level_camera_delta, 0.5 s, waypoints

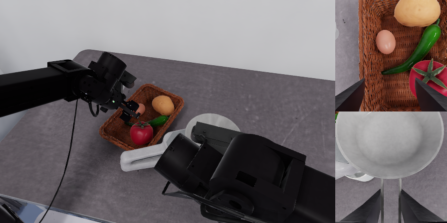R 89 416 199, 11 82 56, 97 4 -25, 22. L -136 484 444, 18 86 48, 81 15 -57, 56. Camera 631, 0 75 66, 100 0 0

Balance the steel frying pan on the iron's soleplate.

R457493513498486501478 L516525532499478507499
